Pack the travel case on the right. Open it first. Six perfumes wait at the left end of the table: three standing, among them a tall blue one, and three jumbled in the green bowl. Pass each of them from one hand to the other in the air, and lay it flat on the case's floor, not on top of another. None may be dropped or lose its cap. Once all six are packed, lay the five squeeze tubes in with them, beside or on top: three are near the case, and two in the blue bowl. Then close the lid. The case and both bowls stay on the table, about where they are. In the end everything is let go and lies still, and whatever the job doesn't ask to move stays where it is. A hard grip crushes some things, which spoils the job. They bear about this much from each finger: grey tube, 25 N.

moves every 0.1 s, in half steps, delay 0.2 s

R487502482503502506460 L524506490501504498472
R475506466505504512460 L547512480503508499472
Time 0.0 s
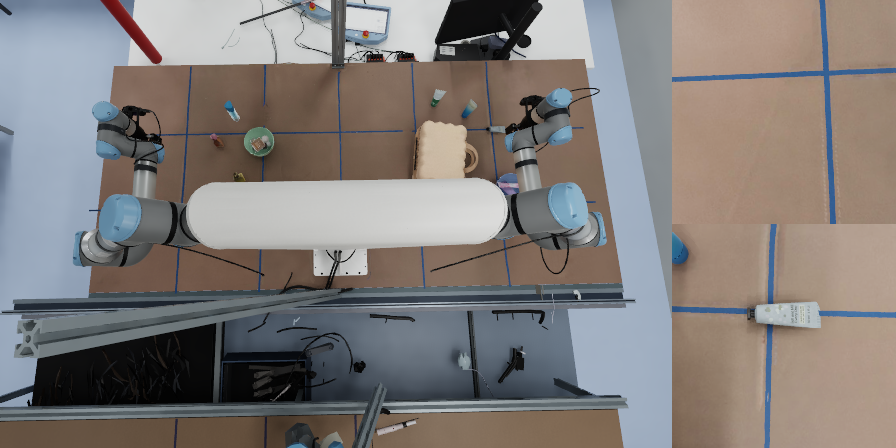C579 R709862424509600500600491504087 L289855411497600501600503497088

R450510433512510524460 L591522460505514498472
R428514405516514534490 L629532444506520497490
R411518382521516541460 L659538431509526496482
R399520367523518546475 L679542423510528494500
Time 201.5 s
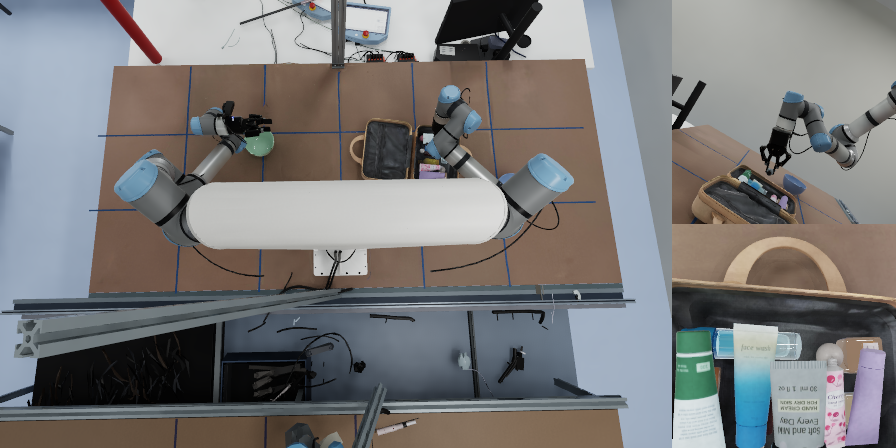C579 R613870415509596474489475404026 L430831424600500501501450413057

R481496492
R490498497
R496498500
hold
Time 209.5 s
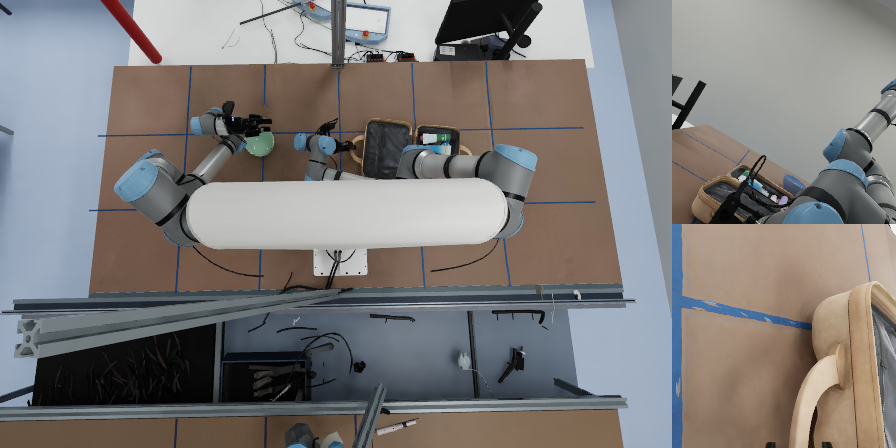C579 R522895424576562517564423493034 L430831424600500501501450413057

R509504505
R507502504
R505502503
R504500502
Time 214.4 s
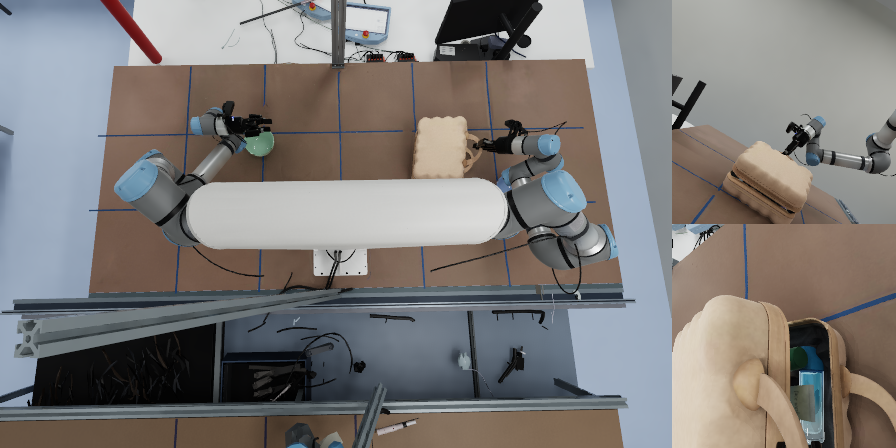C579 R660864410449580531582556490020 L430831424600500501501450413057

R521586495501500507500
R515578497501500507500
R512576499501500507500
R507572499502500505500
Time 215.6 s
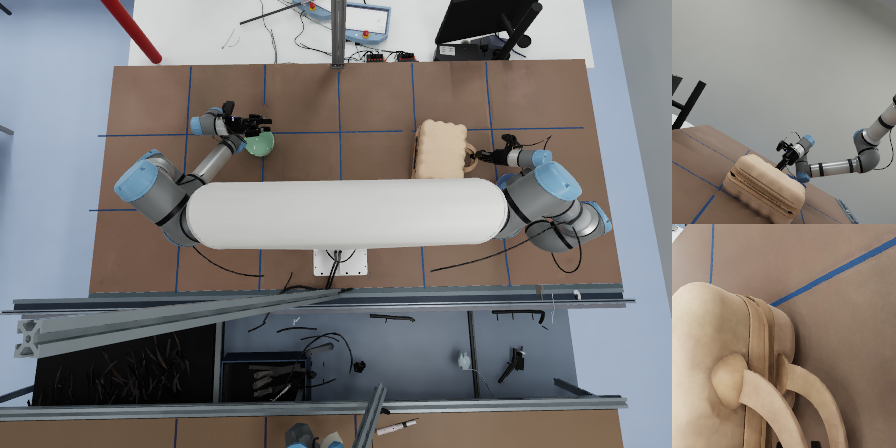C579 R665886409444576532579561491020 L430831424600500501501450413057

hold
hold
hold
R500498500500500500514
R500498500500500500514
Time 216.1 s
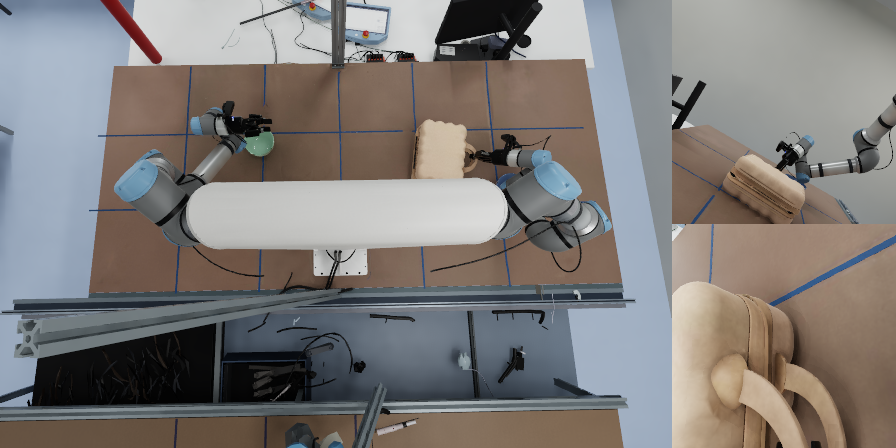C579 R665887409444576532578561491020 L430831424600500501501450413057

R513482493500500500514
R525468486500500500514
R544434476498500499506
R558408467
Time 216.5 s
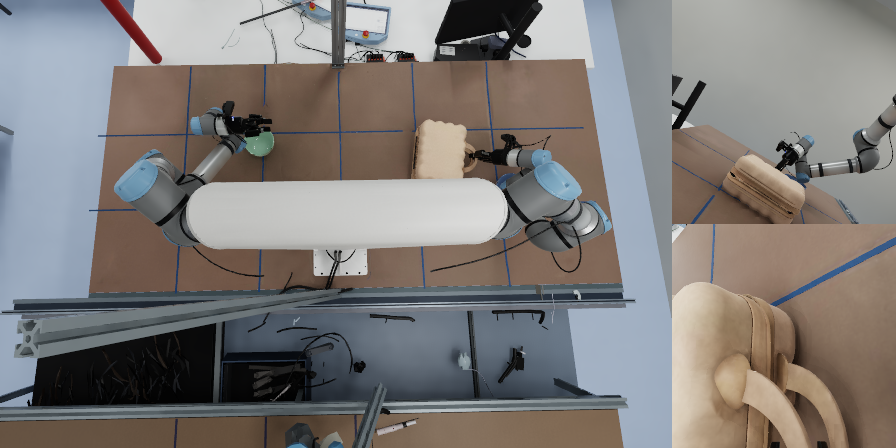C579 R665886409444576532578562491034 L430831424600500501501450413057

R552382471
R543364475
R528374481
R518388487
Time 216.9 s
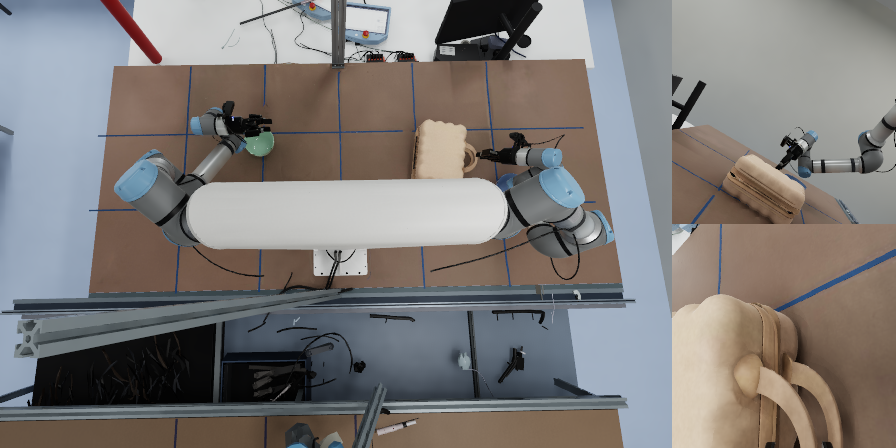C579 R671876407444577532579561491034 L430831424600500501501450413057

R512422490
R508452493
R505474496
R504488497
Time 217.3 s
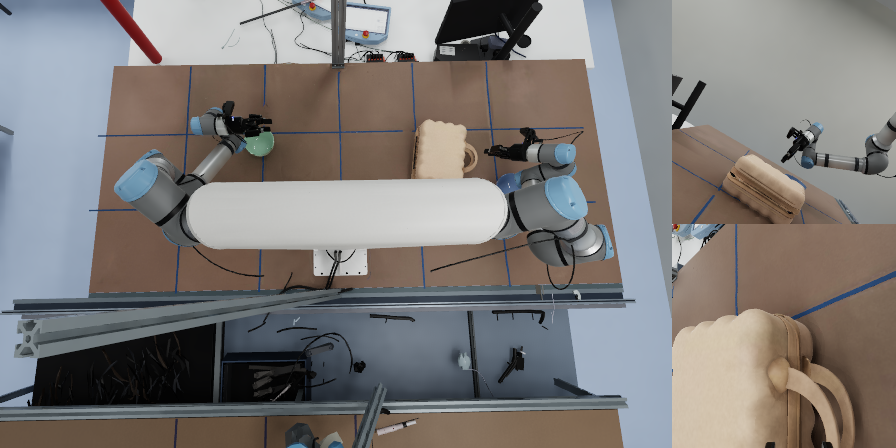C579 R673861405444577532579561491034 L430831424600500501501450413057

R504496497
hold
hold
hold
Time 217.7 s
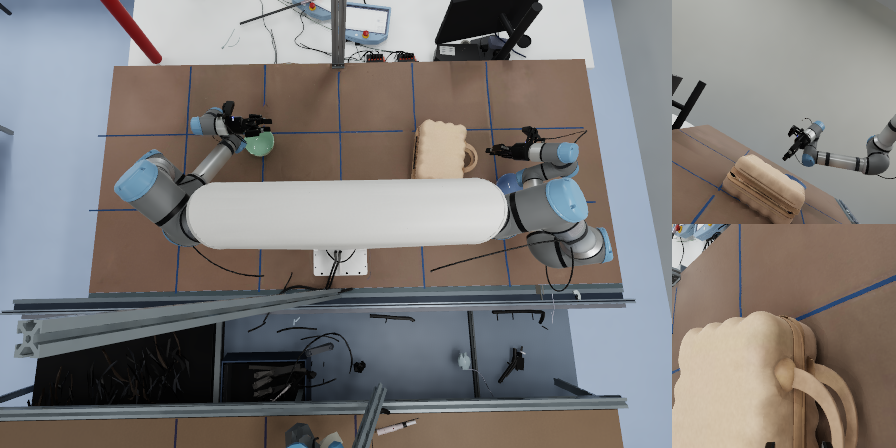C579 R673860405444577532579561491034 L430831424600500501501450413057

hold
hold
hold
hold
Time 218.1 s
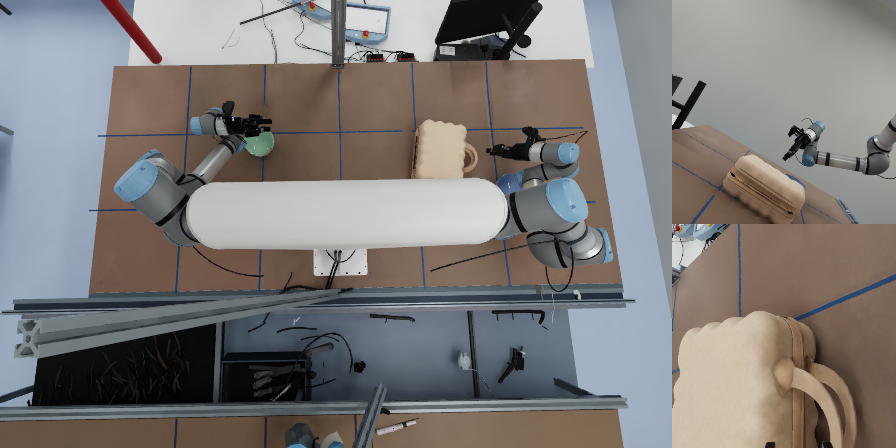C579 R674860405444577532579561491034 L430831424600500501501450413057

hold
hold
hold
hold
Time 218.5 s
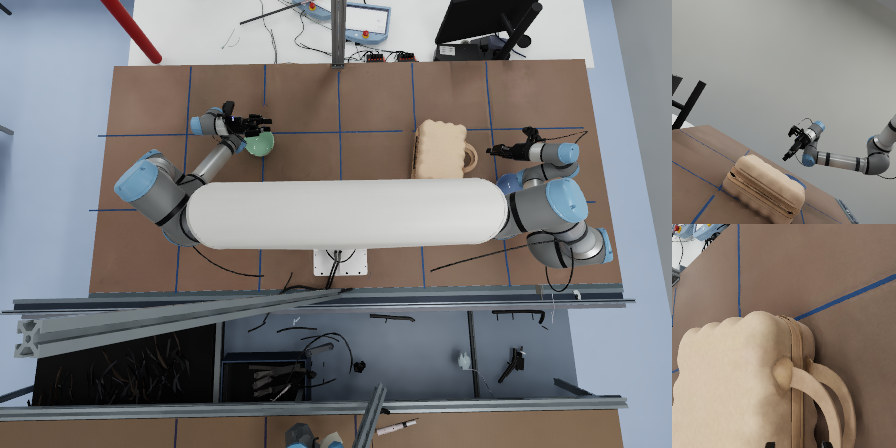C579 R674860404444577532579561490034 L430831424600500501501450413057

hold
hold
hold
hold
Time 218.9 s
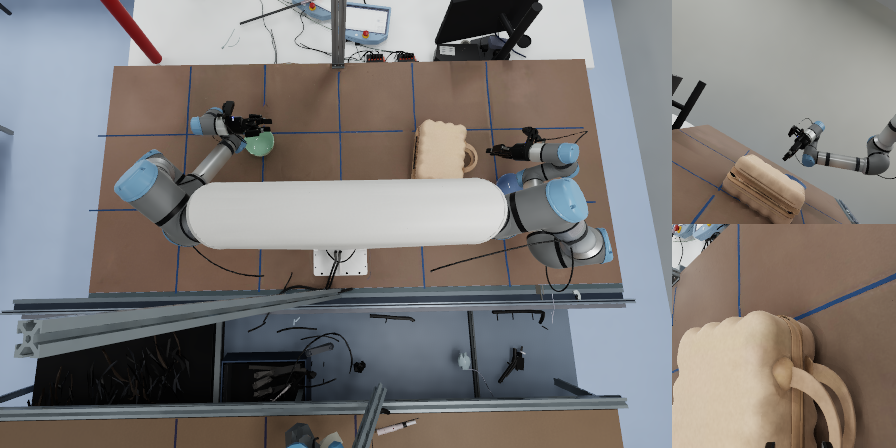C579 R674860404444577532579561491034 L430831424600500501501450413057

done
